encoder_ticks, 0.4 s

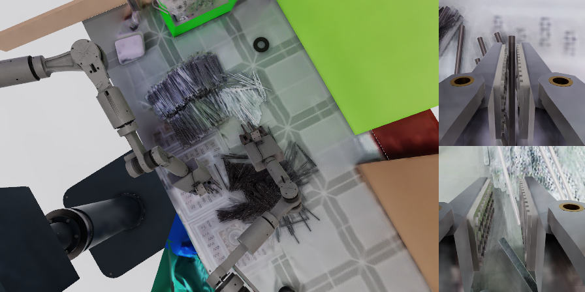R joints -36 92 94 -25 61 67 -88, 637 -16 20, 11 70 -70, 99 -15 0, 15. L joints 3 96 -6 -76 -73 53 -9, 407 -124 54, 12 -42 -90, -99 -1 -13, 5. Camera 466 -110 1049, 5 9 -99, 84 -54 -1
1641,3097,3121,1763,2747,2809,1042,15,2078,3137,1983,1187,1222,2646,1945,5

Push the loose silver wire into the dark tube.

1639,3097,3118,1756,2747,2815,1046,16,2078,3137,1983,1187,1222,2646,1945,0
